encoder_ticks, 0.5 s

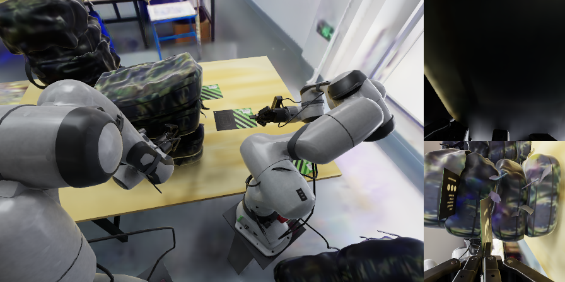R joints -101 63 35 -100 30 86 -53, 356 -545 237, 46 89 2, 1 2 -100, 4. L joints -37 16 2 -142 -147 120 71, 443 -192 306, 43 -88 -20, 18 -13 97, 25. Camera -136 54 1000, 50 -36 -79, -58 -81 0
899,2767,2451,915,2386,3030,1444,4,1623,2235,2073,431,372,3411,2853,25

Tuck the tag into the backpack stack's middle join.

901,2739,2467,853,2378,3068,1435,0,1626,2216,2070,443,389,3431,2805,0
